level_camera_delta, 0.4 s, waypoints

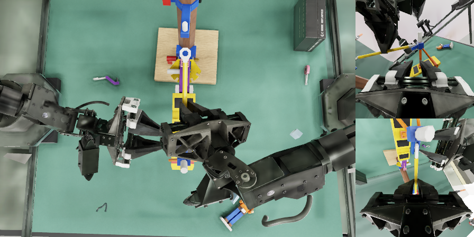R 1 528 113, -40 64 66, -91 -37 -19, 9. L -48 608 59, 98 11 -17, -20 62 -76, 21. Camera 795, -3 98 17, 100 3 0

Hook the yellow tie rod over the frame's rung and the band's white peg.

R500504503501501499499 L500500500500500500501
